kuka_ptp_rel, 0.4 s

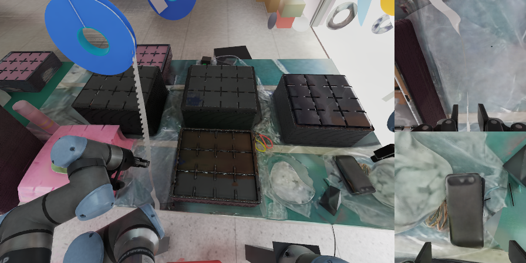R joints -113 -88 -114 -68 90 148, 363 -623 181, 0 0 -100, -16 99 0, 87. L joints -57 -46 -148 -68 70 222, 304 265 146, 29 -21 -93, 20 97 -15, 26. Camera 76 -1 764, 53 9 -84, 8 -100 -5

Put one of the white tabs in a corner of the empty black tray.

R: GRIP(87.6)
L: PTP_REL {A1 -0.68, A2 -0.92, A3 -0.66, A4 1.91, A5 0.11, A6 -0.72}
L: GRIP(0.0)
